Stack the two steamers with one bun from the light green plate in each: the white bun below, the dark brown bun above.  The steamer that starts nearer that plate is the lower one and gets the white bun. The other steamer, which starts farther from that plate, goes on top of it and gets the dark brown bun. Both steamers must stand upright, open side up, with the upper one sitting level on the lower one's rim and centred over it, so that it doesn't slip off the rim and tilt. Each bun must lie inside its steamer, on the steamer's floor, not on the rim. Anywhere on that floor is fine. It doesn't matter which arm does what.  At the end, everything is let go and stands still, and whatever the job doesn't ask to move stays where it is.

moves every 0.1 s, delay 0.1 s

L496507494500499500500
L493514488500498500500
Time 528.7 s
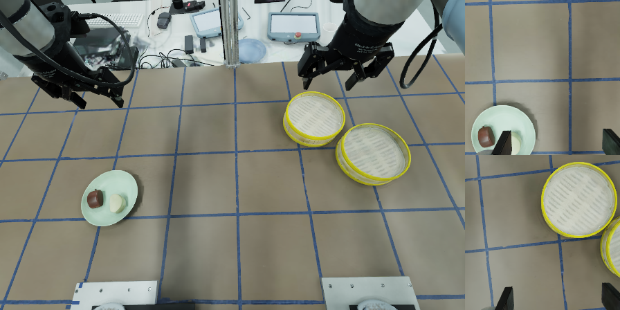C566 R546588327498599513600502495088 L418594323498600505600502502087

L484530475499495500500
L476543464499493499500
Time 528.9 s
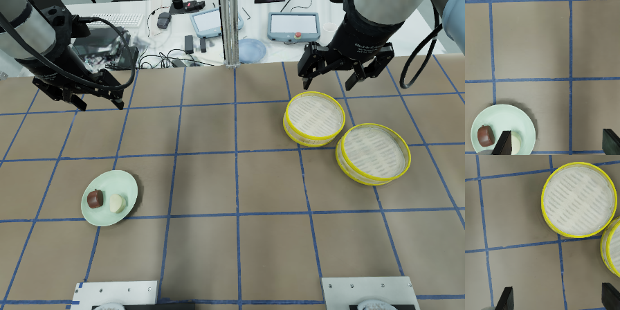C566 R546588327498599513600502495088 L417595322498600505600502503087

L468559451499490499488
L462570441499489499488
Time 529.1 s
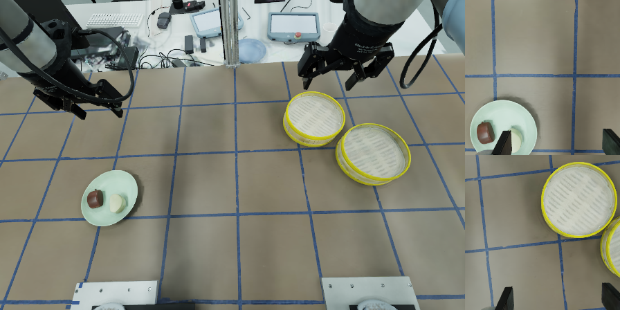C566 R546588327498599513600502495088 L414600318498600504600502506087

L458578434499488499480
L456582430498487499480
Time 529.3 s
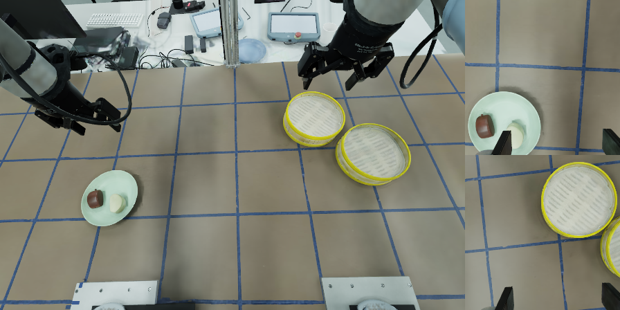C566 R546588327498599513600502495088 L410608311498600503599501510085

L456585430498487499477
L457587430498486499484
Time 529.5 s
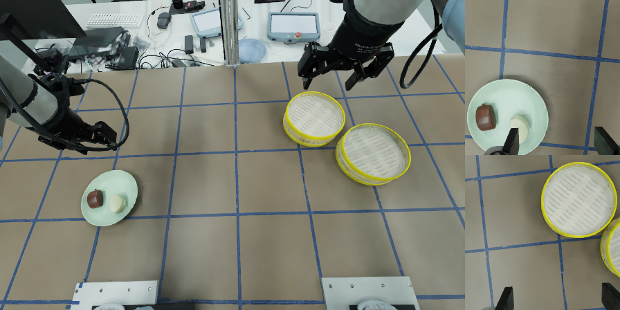C566 R546588327498599513600502495088 L404618303499600503599501515074

L461584437498487499486
L465581443499488499491
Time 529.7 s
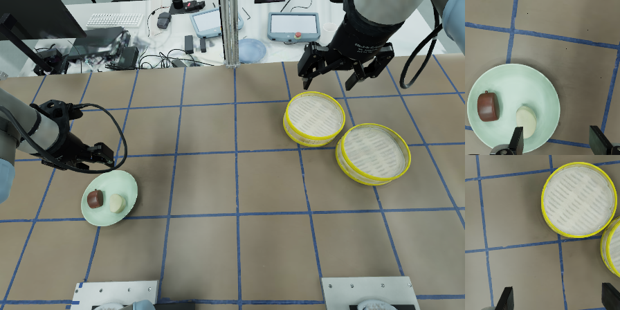C566 R546588327498599513600502495088 L399629295499600501598501521066

L473571455499490499494
L479563464499492499500
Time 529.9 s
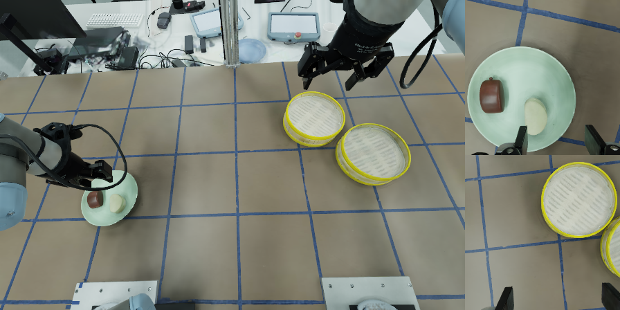C566 R546588327498599513600502495088 L394639288499600501597501526059

L487549476499494499500
L492538485500496499500
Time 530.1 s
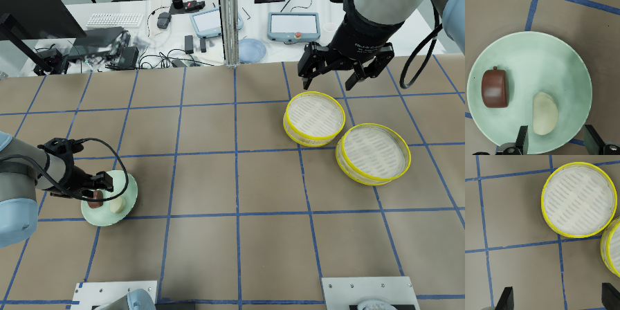C566 R546588327498599513600502495088 L392647283500600500595500530058

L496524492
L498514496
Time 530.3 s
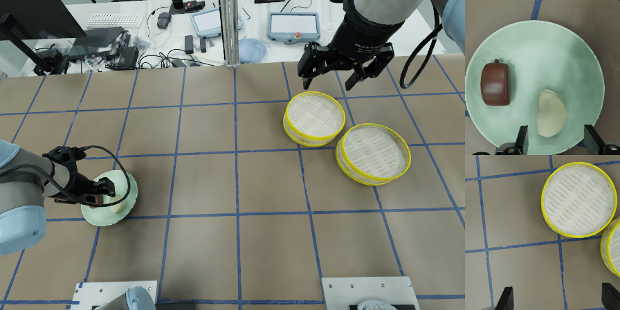C566 R546588327498599513600502495088 L391652281500600500595500532058

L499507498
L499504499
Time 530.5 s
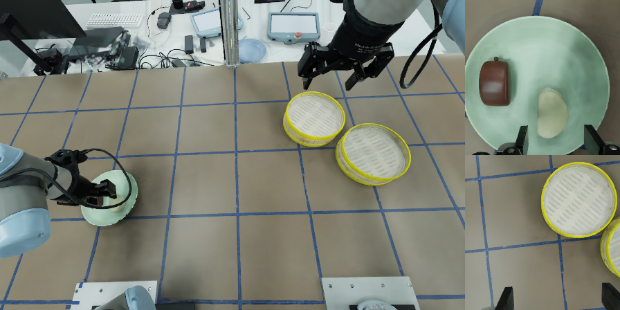C566 R546588327498599513600502495088 L390654280500600500595500532058

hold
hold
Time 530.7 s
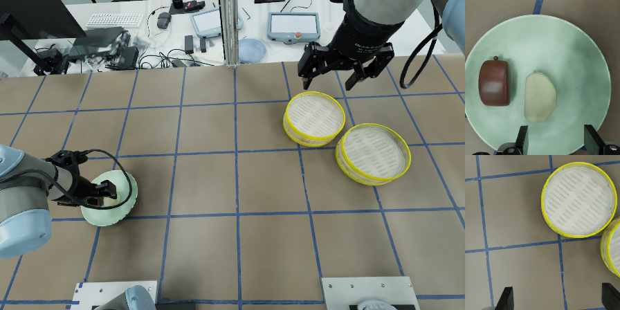C566 R546588327498599513600502495088 L390654280500600500595500532058

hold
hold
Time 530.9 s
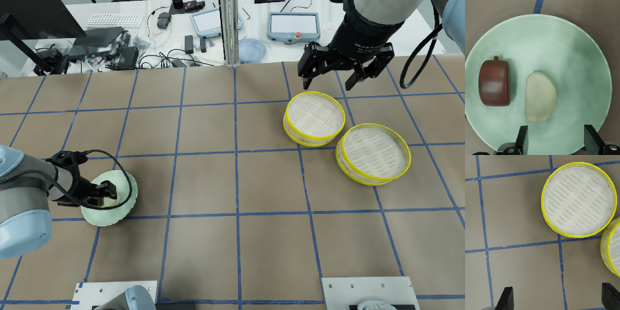C566 R546588327498599513600502495088 L390654280500600500595500532058

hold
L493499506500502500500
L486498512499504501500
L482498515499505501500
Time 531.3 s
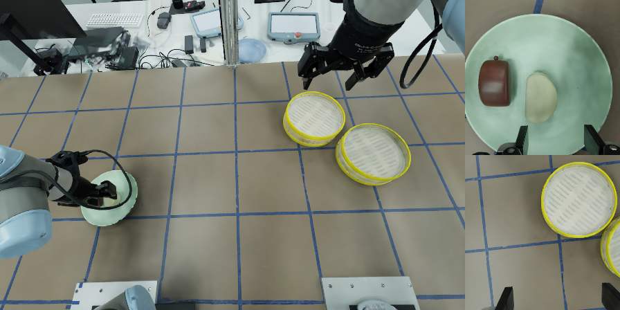C566 R546588327498599513600502495088 L390655280500600500595500532058

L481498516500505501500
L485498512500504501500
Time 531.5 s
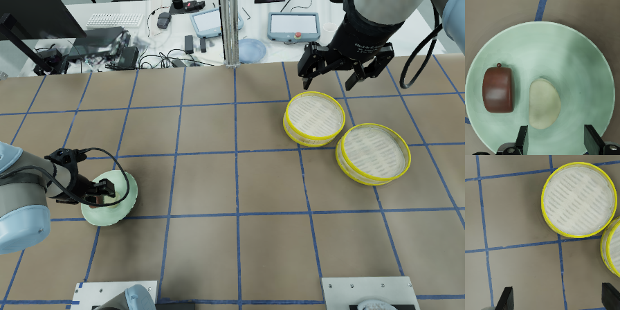C566 R546588327498599513600502495088 L388654282500600500595500530058

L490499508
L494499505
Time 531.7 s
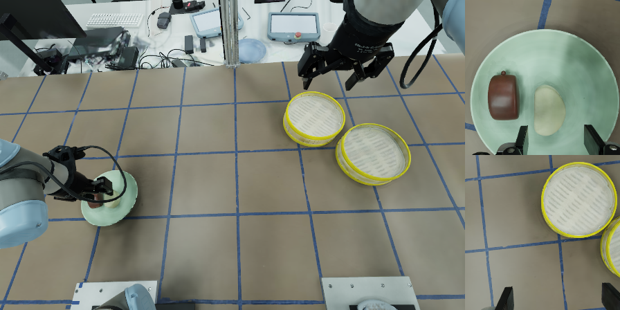C566 R546588327498599513600502495088 L386654283500600500596500528058

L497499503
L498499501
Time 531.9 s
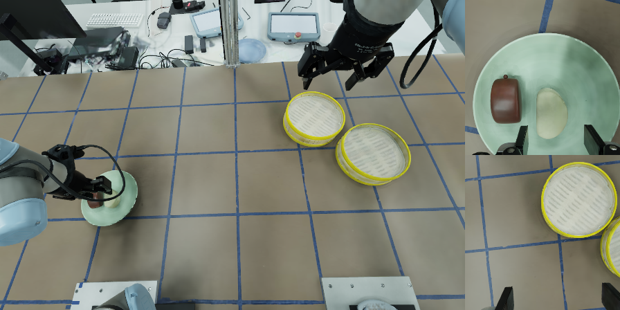C566 R546588327498599513600502495088 L385654284500600500596500527058

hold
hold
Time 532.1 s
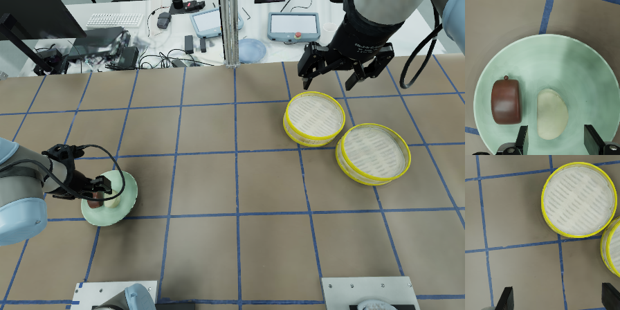C566 R546588327498599513600502495088 L385654284500600500596500527058

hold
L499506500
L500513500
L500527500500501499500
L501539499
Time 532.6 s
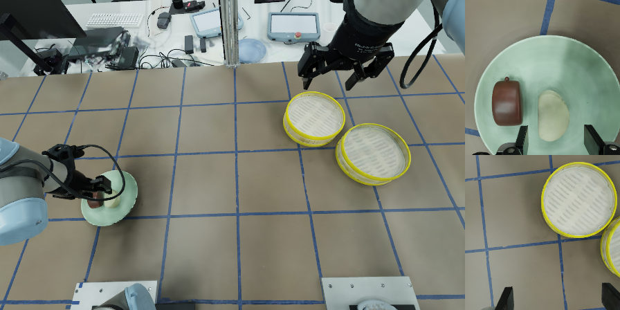C566 R546588327498599513600502495088 L385655284499600500596501527058

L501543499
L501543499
